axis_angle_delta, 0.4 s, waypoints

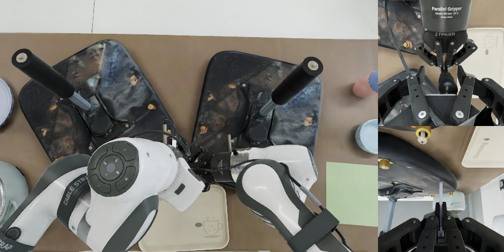R 434 26 162, -6 83 -55, -100 -7 0, 5. L 444 12 238, 0 -27 -96, -100 -5 1, 61. Camera 450 15 874, 15 -1 -99, 1 -100 1

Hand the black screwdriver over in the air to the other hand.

right gripper: 0.0
left position: -0.9 1.1 -1.2; rotation: -0.99 -0.10 0.05 20.5; gripper: 6.0
